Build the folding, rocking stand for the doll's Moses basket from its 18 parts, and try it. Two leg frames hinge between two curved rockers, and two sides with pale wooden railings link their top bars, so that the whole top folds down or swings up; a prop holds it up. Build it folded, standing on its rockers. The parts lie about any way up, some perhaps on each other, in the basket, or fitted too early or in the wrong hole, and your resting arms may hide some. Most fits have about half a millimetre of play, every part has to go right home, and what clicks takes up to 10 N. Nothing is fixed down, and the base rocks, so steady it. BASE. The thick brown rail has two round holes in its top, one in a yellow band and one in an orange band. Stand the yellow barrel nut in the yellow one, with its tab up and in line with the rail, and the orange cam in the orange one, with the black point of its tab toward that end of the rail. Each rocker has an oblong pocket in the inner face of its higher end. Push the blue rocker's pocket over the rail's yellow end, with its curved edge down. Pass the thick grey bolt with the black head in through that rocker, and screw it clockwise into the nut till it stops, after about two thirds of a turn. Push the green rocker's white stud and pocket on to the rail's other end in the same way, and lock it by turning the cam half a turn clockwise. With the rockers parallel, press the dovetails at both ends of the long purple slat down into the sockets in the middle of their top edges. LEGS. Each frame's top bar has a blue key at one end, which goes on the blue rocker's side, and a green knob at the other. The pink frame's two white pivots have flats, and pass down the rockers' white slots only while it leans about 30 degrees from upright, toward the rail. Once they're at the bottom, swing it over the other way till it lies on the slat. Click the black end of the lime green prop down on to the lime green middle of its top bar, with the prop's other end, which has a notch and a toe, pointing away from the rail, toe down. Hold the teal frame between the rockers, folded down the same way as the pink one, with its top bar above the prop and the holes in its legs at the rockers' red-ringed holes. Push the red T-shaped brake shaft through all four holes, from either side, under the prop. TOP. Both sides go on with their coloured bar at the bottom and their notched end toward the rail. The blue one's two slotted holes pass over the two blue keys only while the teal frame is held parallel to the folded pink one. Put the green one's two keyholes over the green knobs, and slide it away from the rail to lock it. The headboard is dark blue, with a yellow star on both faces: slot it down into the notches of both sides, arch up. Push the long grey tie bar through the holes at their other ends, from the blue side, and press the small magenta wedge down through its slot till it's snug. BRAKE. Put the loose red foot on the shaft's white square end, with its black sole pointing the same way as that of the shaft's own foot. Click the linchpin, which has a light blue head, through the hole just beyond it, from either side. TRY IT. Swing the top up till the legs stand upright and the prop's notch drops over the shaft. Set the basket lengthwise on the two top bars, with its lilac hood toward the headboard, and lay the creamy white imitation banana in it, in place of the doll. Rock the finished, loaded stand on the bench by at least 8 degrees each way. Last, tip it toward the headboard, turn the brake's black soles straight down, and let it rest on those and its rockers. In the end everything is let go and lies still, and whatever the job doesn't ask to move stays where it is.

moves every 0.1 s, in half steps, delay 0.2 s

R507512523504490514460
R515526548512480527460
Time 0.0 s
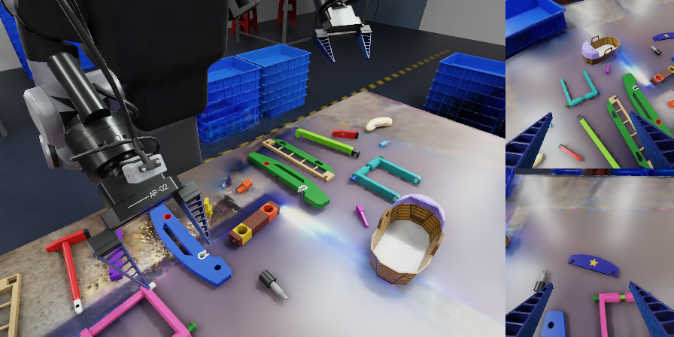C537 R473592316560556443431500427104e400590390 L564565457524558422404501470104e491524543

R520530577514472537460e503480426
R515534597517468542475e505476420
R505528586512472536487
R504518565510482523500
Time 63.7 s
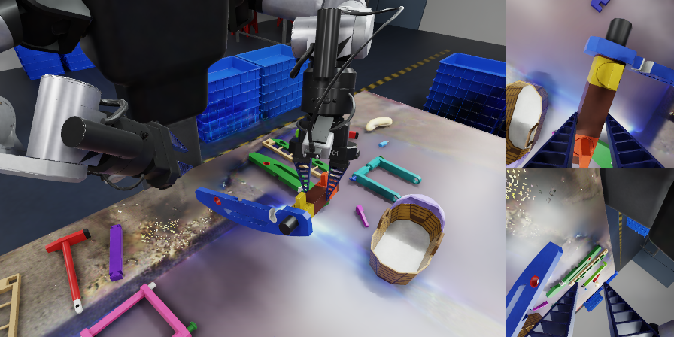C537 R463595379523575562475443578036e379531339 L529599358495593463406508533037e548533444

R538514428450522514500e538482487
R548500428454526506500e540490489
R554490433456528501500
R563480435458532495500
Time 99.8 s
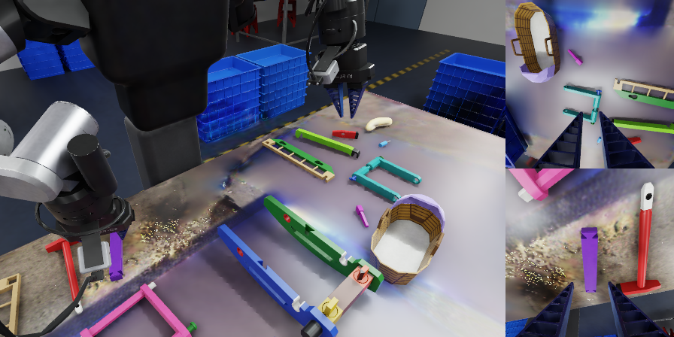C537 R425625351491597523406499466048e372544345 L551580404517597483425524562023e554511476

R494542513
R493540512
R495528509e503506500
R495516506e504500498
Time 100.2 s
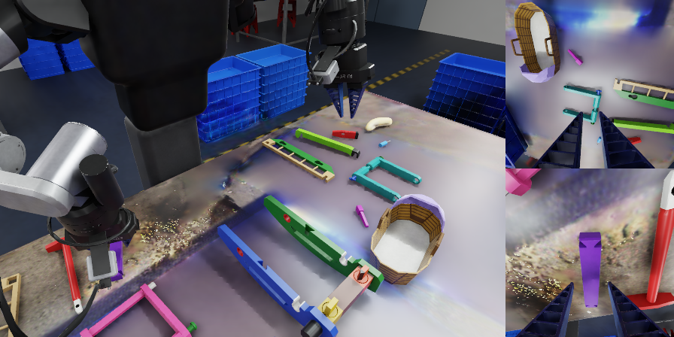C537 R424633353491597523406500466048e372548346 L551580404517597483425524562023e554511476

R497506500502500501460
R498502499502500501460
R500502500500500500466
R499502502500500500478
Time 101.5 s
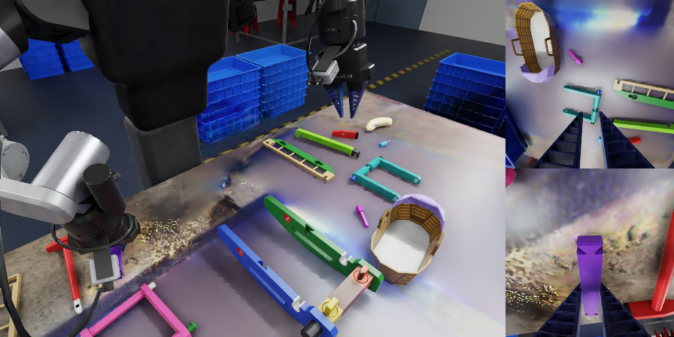C537 R423634355490597524406499466024e372548346 L550580403517597482424525560025e554511475

R562450493500520500490 L459546465493450512500
R599454492498532499490 L451550466494448511500
R620458488499540502490 L448550466494448511500
R632464488500542500490 L447548467494448511500
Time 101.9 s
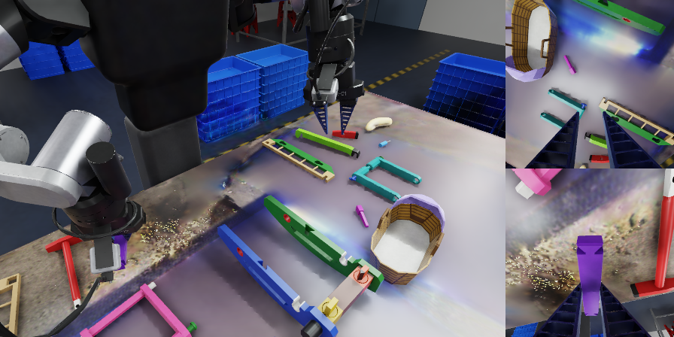C537 R431625354492596526403498477024e377547344 L543588397515597483407520532033e554517466

R632468488500544500490e594498478 L445548469495448509500
R630474491499546502490e595490484 L441546471495448509500
R630476489499544502490 L440546472495448509500
R631482490502544501490 L439544477494450508500e476548450
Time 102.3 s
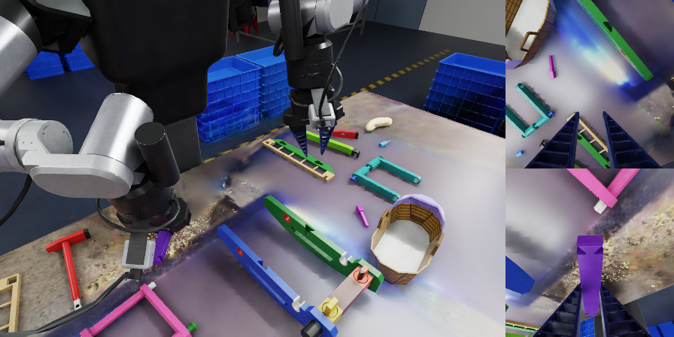C537 R457618353499596527400497509024e395549340 L531598390515598484401514493033e552524454

R632484488502546501490 L436544477495450506500
R632488488499546502490 L432544479494448508500
R634490490499546502490 L431542481492448507500
R633498491500546503490 L445534489496460505500
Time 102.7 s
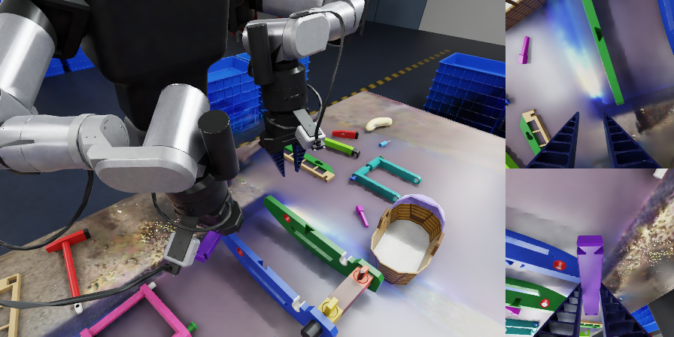C537 R487615350508596525411495546023e417548342 L516608384515598485413506451033e546534443

R630506489500548503490 L458526492497472503500
R594514491500534503490 L484514495499484502500
R561520495499522502490 L494506501e501484493
R525516494499512502490 Le503480497
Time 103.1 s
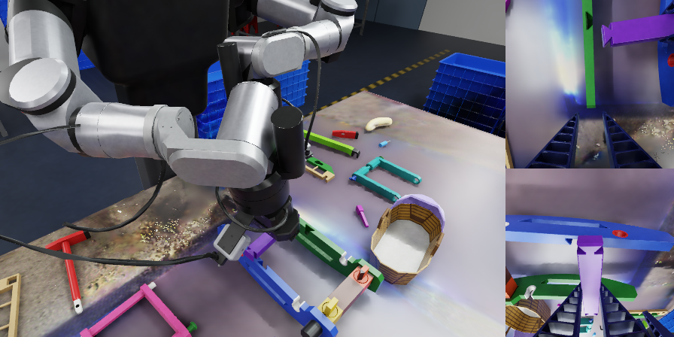C537 R512615349514596523429494570023e436546348 L506613382516598486426502433033e542539436

R507504501 L507498498
L506498499
L506498499
hold
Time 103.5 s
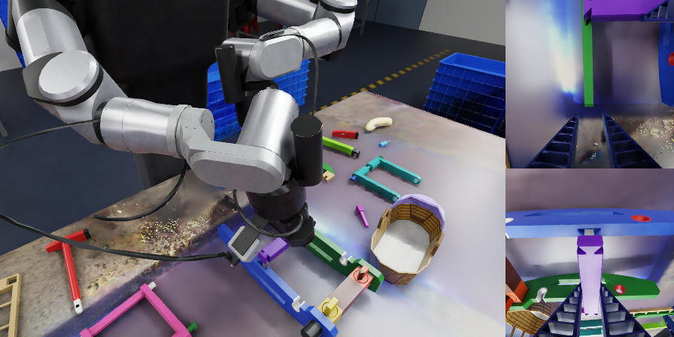C537 R515618348514597521433494574023e441545351 L506613382515598486426502433033e542538436

hold
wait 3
L507526498499502502500
L514552496495502503500
L513556500
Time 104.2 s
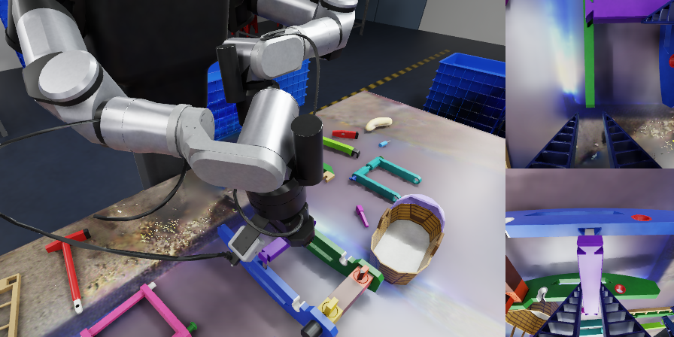C537 R515618348515597521433494574023e441545351 L507614381515598485425501433033e542539437

L507546501
L501528496
L500518500
L498508499500500500467
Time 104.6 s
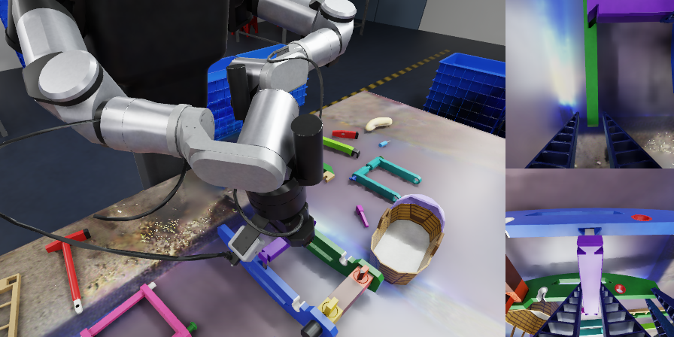C537 R515617348515597521433494574023e441545351 L510623380514598483426500433033e542542439

L496506502500500500467
L496502502500500500480
L496502502502500501487
L496502502502500501487
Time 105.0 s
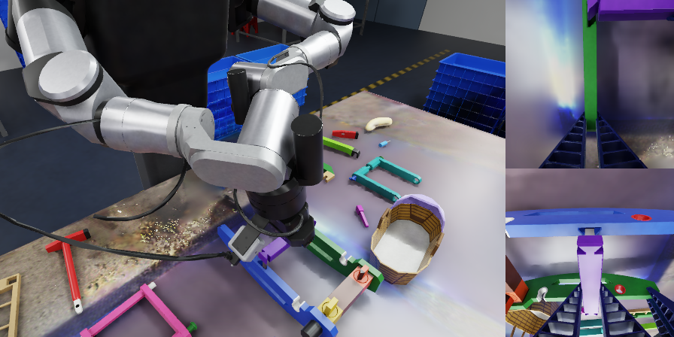C537 R515617348515597521433494574023e441545351 L510624380514598483426500433014e542543439

L499502502500500500487
hold
hold
hold
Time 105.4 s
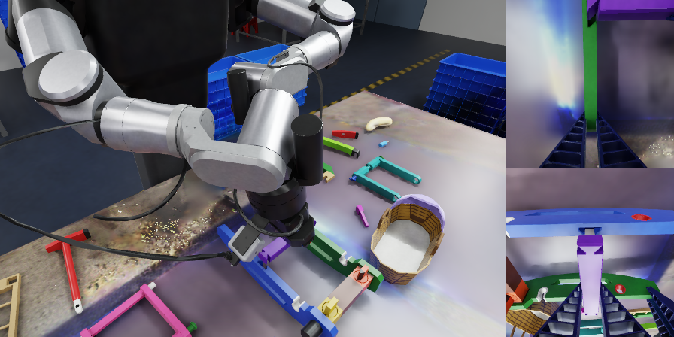C537 R515617348515597521433494574023e441545351 L510624380514598483426500433014e542543438

hold
R500506500501500498490
R502510501
R500512500
R500510500
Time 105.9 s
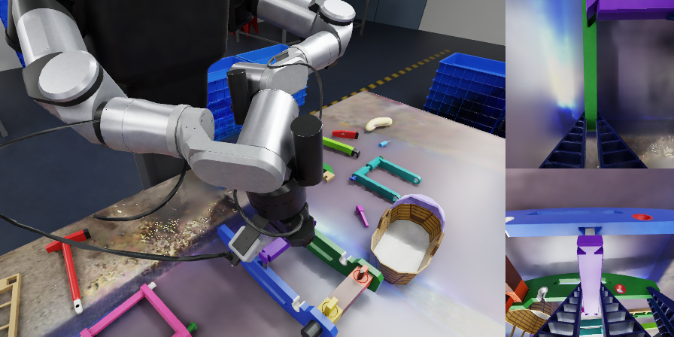C537 R515618349515597521433494574023e441545351 L510624380514598483426500433014e542543439

R498508499
R498506499
R498504499
hold
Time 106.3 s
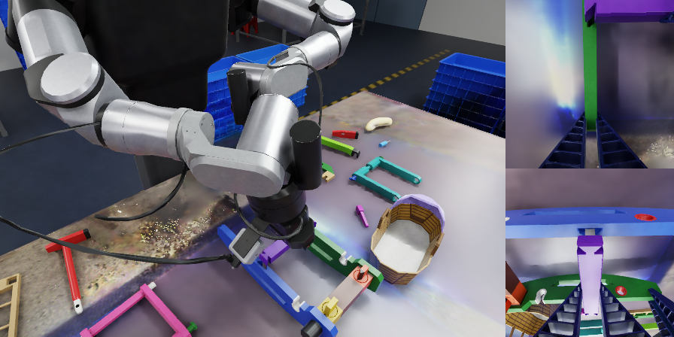C537 R515619349515596522433494574023e441546352 L510624380514598483426500433014e542543439

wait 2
R498500499501500498490
hold
R498502499
R500504500
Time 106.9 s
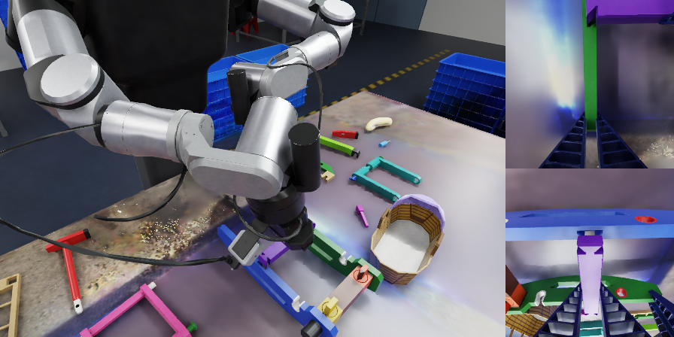C537 R515620349515596522433494574024e441546352 L510624380514598483426500433014e542543439

R500508500
R500508500
R500510500
R500512500
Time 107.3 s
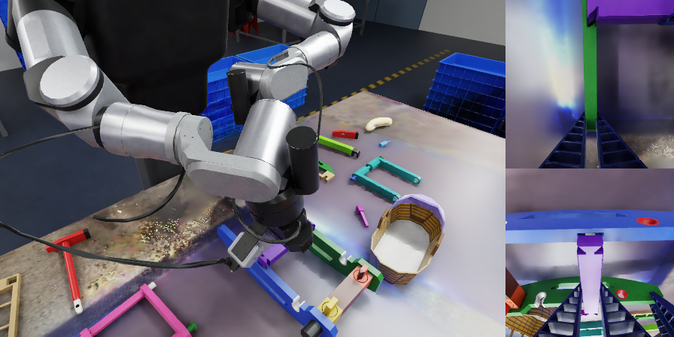C537 R515621349516596522433494574024e441547352 L510624380514598483426500433014e542543439

R500510500
R500510500
R500512500
R500510500
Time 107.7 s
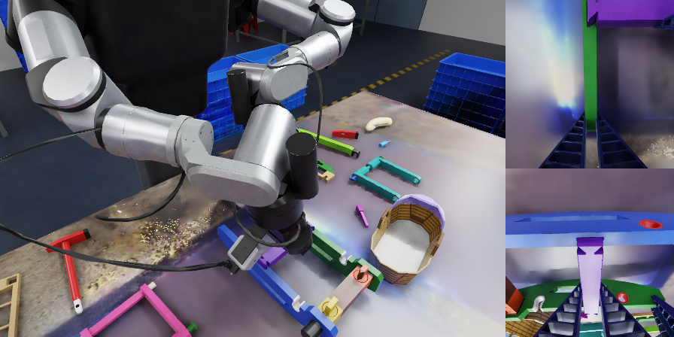C537 R515622349516596522433494574024e441547352 L510624380514598483426500433014e542543439

R500506500
R500506500
R500508500
R500510500
